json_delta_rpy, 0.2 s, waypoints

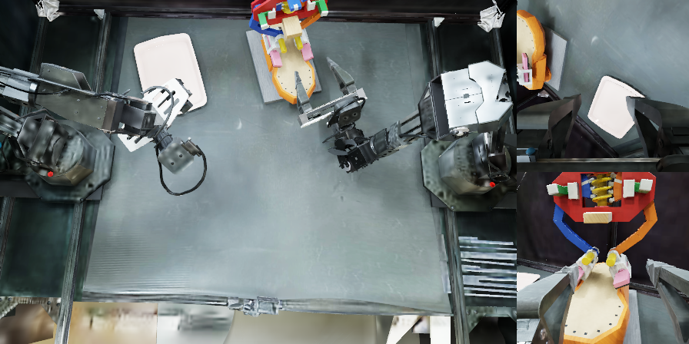R 182 -95 153, 86 42 28, 42 -90 6, 69. L 47 182 202, 38 -27 -88, -53 72 -45, 50. Camera -284 22 937, 28 0 -96, 2 -100 1

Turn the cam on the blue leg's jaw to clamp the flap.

{"right": {"position": {"x": 0.0, "y": 0.1, "z": 0.1}, "grip": 1.00}, "left": {"position": {"x": -10.2, "y": 9.0, "z": -1.8}, "rotation": {"roll": -2.5, "pitch": 8.2, "yaw": 7.8}}}
